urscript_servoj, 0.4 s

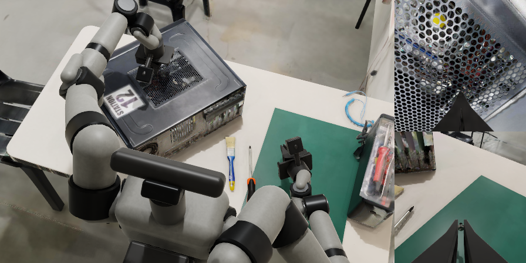R joints 27 60 -3 -123 28 0 -11, 430 -202 65, 80 49 -36, 55 -83 10, 6. L joints -53 27 -27 -55 -57 -86 -71, 516 231 187, 1 1 -100, -1 100 1, 0. Camera -266 -126 1242, 49 14 -86, 28 -96 0
servoj([0.4662, 1.0431, -0.0496, -2.1457, 0.4957, -0.0020, -0.1956]) # right
rq_move(238) # right
servoj([-0.9326, 0.4709, -0.4761, -0.9589, -0.9983, -1.4965, -1.2427]) # left
rq_move(255) # left

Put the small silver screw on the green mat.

servoj([0.3948, 0.9498, -0.0822, -1.9488, 0.5218, -0.0125, -0.3121]) # right
rq_move(244) # right
servoj([-0.9303, 0.4687, -0.4770, -0.9493, -0.9967, -1.4995, -1.2417]) # left
